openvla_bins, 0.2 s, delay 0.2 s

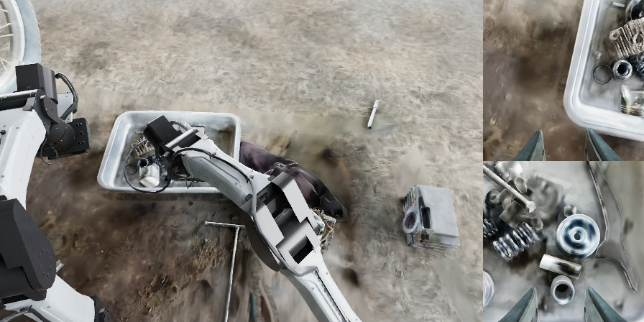R -118 22 934, 2 12 99, 100 1 -2, 33. L -363 -29 810, -9 20 97, 97 -19 13, 30. Camera 830, 0 -58 -81

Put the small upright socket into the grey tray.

127 127 128 129 128 128 85 128 128 128 128 128 128 76
